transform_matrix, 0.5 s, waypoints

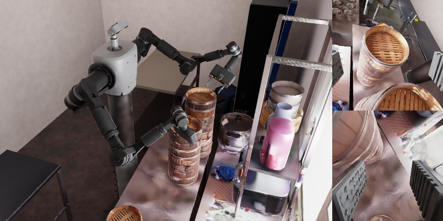R 558 -230 443, 18 30 -94, 86 -51 0, 40. L 606 117 626, -35 -77 -54, -92 18 35, 80. Camera 877 -1473 1540, -29 77 -56, 94 35 0
right matrix: 0.474 0.863 0.176 0.558 0.808 -0.505 0.304 -0.230 0.351 -0.002 -0.936 0.443; gripper: 0.040
left matrix: 0.173 -0.921 -0.350 0.606 -0.615 0.176 -0.768 0.117 0.769 0.348 -0.536 0.626; gripper: 0.080

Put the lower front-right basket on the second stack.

right matrix: 0.419 0.897 0.145 0.522 0.843 -0.443 0.304 -0.357 0.337 -0.005 -0.941 0.349
left matrix: 0.172 -0.921 -0.350 0.606 -0.615 0.177 -0.768 0.117 0.769 0.347 -0.536 0.626
